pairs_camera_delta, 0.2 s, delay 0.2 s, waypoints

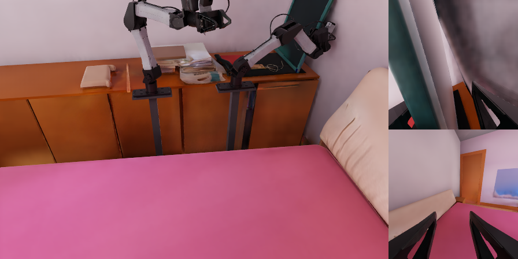R 97 -381 963, 53 36 -76, -84 34 -42, 59. L 744 -596 1650, 5 -72 69, 93 28 22, 66. Camera 926, -1 -80 -61

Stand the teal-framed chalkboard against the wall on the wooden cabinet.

R: position x=+1 y=+0 z=+0 rotation rx=+0.3 ry=+0.3 rz=+0.2 grip=+1 | L: position x=-24 y=+8 z=+6 rotation rx=-2.7 ry=-1.1 rz=-9.3 grip=+1
